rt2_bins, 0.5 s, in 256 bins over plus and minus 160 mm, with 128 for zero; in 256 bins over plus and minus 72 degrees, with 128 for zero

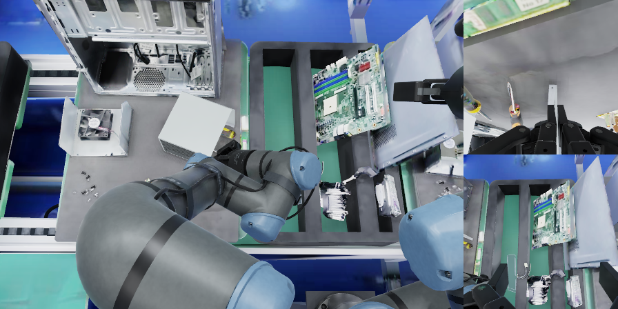R 373 -288 435, 48 1 -88, 0 -100 -2, 88. L 388 83 39, 28 68 -68, -93 38 0, 4. Camera 73 22 985, 34 0 -94, 0 -100 0

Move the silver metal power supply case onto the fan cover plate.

0 128 128 128 128 128 128 0 128 128 149 128 128 128 255
